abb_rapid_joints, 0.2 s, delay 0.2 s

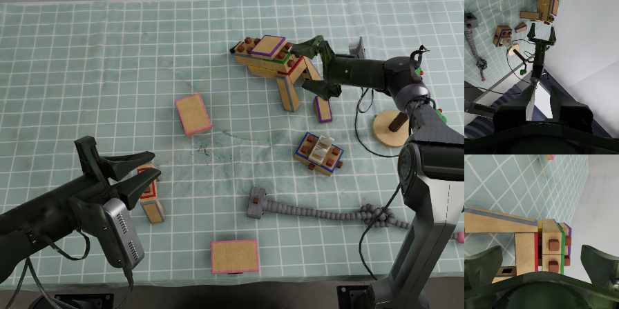R joints -7 125 -89 74 56 -16, 518 -187 113, 46 74 -49, 31 39 87, 99. L joints -24 47 -56 -39 45 89, 198 100 344, 58 -72 -38, 69 18 70, 20. Camera 3 -12 856, 38 -1 -93, -3 -100 0
T_ROB_R: MoveAbsJ [-6.8,124.6,-89.0,74.2,56.3,-15.8], vmax, fine, tool0;
T_ROB_R: g_MoveTo 99.4;
T_ROB_L: MoveAbsJ [-24.1,47.1,-56.0,-38.9,44.8,89.2], vmax, fine, tool0;
T_ROB_L: g_MoveTo 19.8;

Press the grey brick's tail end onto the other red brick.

T_ROB_R: MoveAbsJ [-4.3,127.1,-91.2,75.6,53.3,-15.5], vmax, fine, tool0;
T_ROB_R: g_MoveTo 99.8;
T_ROB_L: g_MoveTo 20.0;
